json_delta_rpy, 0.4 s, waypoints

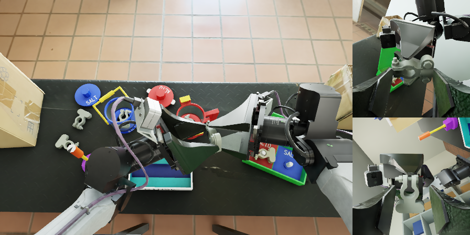R 257 -53 236, 25 93 -27, -47 -13 -87, 53. L 246 -31 246, 38 -90 22, -84 -23 49, 61. Camera 102 30 702, 38 1 -93, 1 -100 0

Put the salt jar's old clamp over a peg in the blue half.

{"right": {"position": {"x": 1.0, "y": -0.1, "z": 1.5}, "rotation": {"roll": 0.2, "pitch": -0.2, "yaw": -0.6}, "grip": 0.60}, "left": {"position": {"x": -0.5, "y": -0.6, "z": -0.1}, "rotation": {"roll": 0.0, "pitch": 0.3, "yaw": -0.1}, "grip": 0.23}}
